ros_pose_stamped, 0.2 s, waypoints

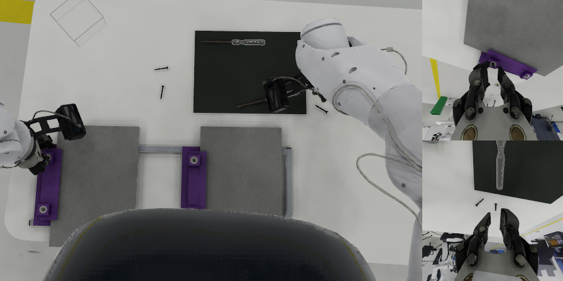R 511 -210 52, 6 -17 -98, 95 32 1, 19. L 293 368 70, 0 0 -100, -87 -50 0, 16. Camera 183 0 1062, 18 2 -98, 10 -100 0
right_pose: {position: {x: 0.5110, y: -0.2095, z: 0.0520}, orientation: {x: 0.581, y: 0.809, z: -0.049, w: 0.074}}
right_gripper: {position: 0.0195}
left_pose: {position: {x: 0.2933, y: 0.3683, z: 0.0703}, orientation: {x: 0.866, y: -0.500, z: 0.002, w: 0.000}}
left_gripper: {position: 0.0160}

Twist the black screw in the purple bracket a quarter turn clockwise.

right_pose: {position: {x: 0.5109, y: -0.2098, z: 0.0522}, orientation: {x: 0.581, y: 0.809, z: -0.051, w: 0.074}}
right_gripper: {position: 0.0193}
left_pose: {position: {x: 0.2933, y: 0.3683, z: 0.0583}, orientation: {x: 0.866, y: -0.500, z: 0.002, w: 0.000}}
left_gripper: {position: 0.0168}
